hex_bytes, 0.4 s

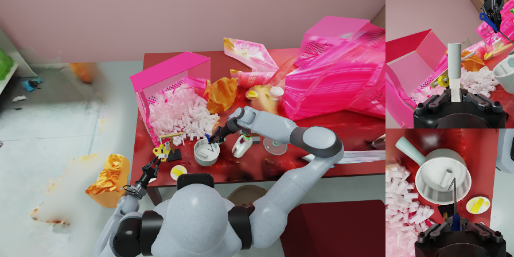R 98 1027 605, -54 84 2, -8 -3 -100, 15. L -179 1055 527, 44 2 90, 72 59 -37, 16. Camera 1256, 0 83 56, 100 0 0

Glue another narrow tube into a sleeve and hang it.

800800800800800800FFF76872C7B980985D45AFFF
